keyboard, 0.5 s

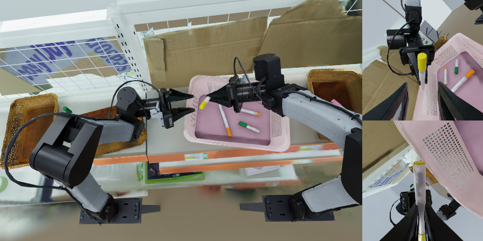R 54 603 329, -92 38 13, 21 72 -66, 12. L -16 584 297, 100 -3 6, 6 76 -65, 43. Camera 760, -7 92 38, 100 7 0

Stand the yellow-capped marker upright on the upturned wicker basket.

R> s1 x12
